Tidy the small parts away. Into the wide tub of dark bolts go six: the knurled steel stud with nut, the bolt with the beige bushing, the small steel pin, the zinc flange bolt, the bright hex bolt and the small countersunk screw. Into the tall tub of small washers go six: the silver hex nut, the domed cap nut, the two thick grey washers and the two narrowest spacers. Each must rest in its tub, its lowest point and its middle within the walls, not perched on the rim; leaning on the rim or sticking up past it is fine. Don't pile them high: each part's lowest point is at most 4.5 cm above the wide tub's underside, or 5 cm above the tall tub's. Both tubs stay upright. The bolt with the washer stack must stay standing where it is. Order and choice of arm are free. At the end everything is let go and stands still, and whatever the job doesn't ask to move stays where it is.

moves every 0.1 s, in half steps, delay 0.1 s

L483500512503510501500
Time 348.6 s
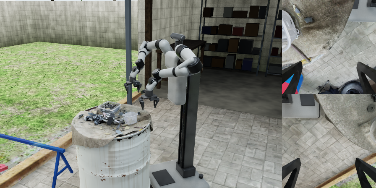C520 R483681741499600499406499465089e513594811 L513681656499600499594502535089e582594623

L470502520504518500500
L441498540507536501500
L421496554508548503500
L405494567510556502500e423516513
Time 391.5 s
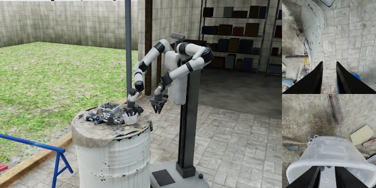C520 R482699654499600500427499432021e499622735 L528680633500600500582500443021e600578630

R478444528493512494500
R466434551492516493500
R449456576492518493513
R439482592494520492513
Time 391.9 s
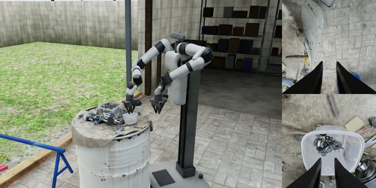C520 R479688657503600492423498437023e495620744 L528680633500600500582500443021e600578630

R443512592494520492507
R449526581492518493500
R475532547496508495500
R490532522
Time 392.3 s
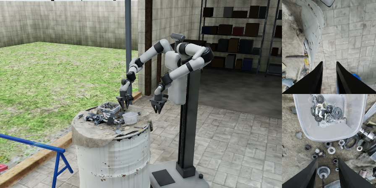C520 R469689673507599487415499447033e493621759 L528680633500600500582500443021e600578630

R499518503
R500506500
hold
hold
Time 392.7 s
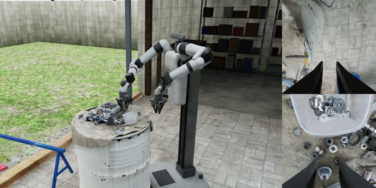C520 R469692674508599486415500447033e493623760 L528680633500600500582500443021e600578630

R498520496500502500500
R499540494
R504552494
R506550493
R507542492
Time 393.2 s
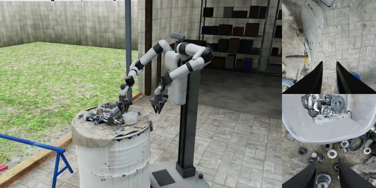C520 R468699673508599486415500448033e494626759 L528680633500600500582500443021e600578630

R508536494
R505526498
R504520500
R504510500
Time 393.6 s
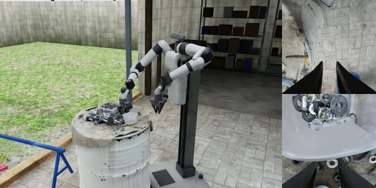C520 R469704672508599486414500448033e495629757 L528680633500600500582500443021e600578630

R505506502
R503504503
R503504503
R503506503
R503506503
R503504501
hold
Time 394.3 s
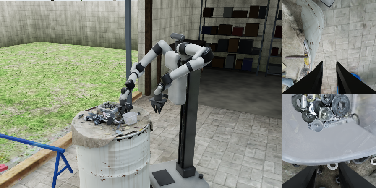C520 R469705672508599486415500448033e495630756 L528680633500600500582500443021e600578630

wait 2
R502506499
R502512499
R503514501
R503514501
R501512497
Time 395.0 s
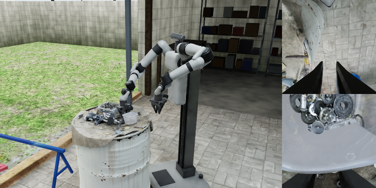C520 R470707672508599486415499448033e496631756 L528680633500600500582500443021e600578630

R501510497
R500506500
R498504501
R498504501500500500467
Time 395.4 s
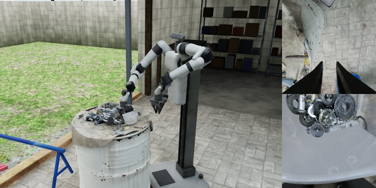C520 R470709672508599486415500448033e496632755 L528680633500600500582500443021e600578630

R498502501500500500467
R500500500500500500480
R500500500500500500480
R498500501500500500480
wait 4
R499486498
R499470494
R501448497502496499490
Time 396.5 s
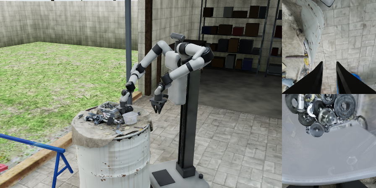C520 R470709672508599486415499448020e496632755 L528680633500600500582500443021e600578630

R501432502503492501490
R499414503506488504490
R498408510511486504490
R509420485511484504490
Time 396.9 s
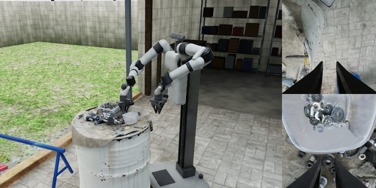C520 R470694670506599488419498442020e494624755 L528680633500600500582500443021e600578630

R519438460509484505490
R536484440509484505490
R545516429509482505490
R536548448509484505490
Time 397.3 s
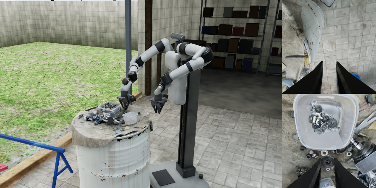C520 R472685662501600495425497434020e494616747 L528680633500600500582500443021e600578630

R525566469508484503490
R514558487505488502490
R507540497503494503490
R502516499
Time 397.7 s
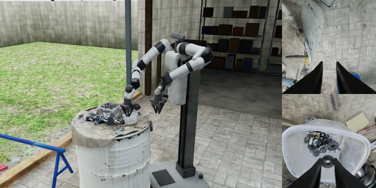C520 R476695656500600499432499427020e497620738 L528680633500600500582500443021e600578630

R505502496
R505498496
hold
hold
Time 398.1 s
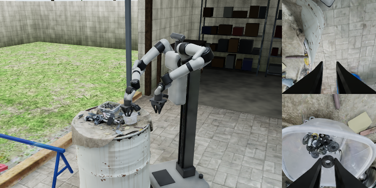C520 R476698657499600501432499427020e498621738 L528680633500600500582500443021e600578630

R501498497500500500514
R500498500500500500510
R497480503492494497508
R493464508484490494500
R471444524475486489500
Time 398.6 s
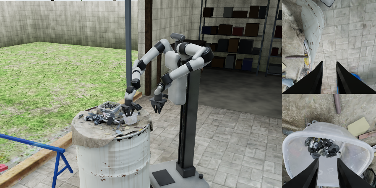C520 R477697656499600499435498424029e497621739 L528680633500600500582500443021e600578630

R449432538469484485500
R434476557468482484495
R431526565469482481495
R443570563473486475500
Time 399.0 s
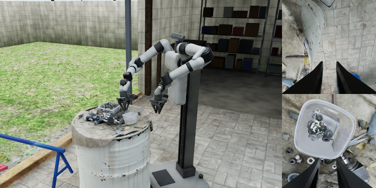C520 R471685659509597478448486416027e492619755 L528680633500600500582500443021e600578630

R451586557472486473500
R477564526481492482500
R496544502493500490500
R512508477494496496500
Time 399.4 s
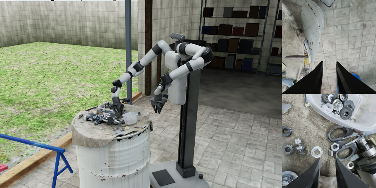C520 R462703672527590465453481414024e494629761 L528680633500600500582500443021e600578630

R500488480493500499500
R489490496
R488492499
R489492501
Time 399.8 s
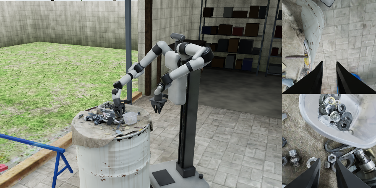C520 R464703668529588463455479413024e495631759 L528680633500600500582500443021e600578630

R489492501
R494496501
R494498501
R496498502
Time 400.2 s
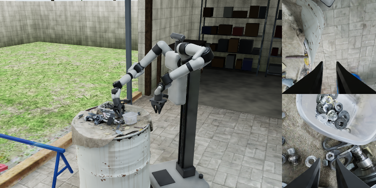C520 R463702668529588462454478414024e495631759 L528680633500600500582500443021e600578630

hold
hold
R504514498
R507524492
R508528490
